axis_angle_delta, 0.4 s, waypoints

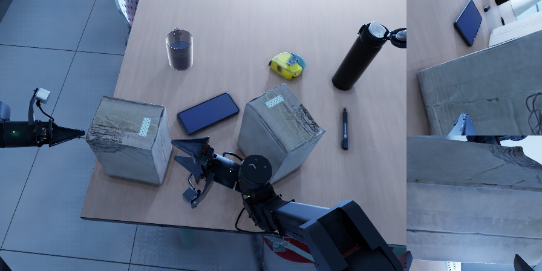R 383 98 114, 28 96 1, -2 -1 100, 84. L 392 337 118, 36 -86 -36, -33 -48 81, 0. Camera 100 9 758, 46 6 -89, 15 -99 1

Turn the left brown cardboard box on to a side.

right position: 0.1 2.5 0.1; rotation: 0.24 0.93 -0.28 0.2; gripper: 8.4
left position: -0.1 -4.1 -0.1; rotation: 0.95 0.23 -0.21 0.4
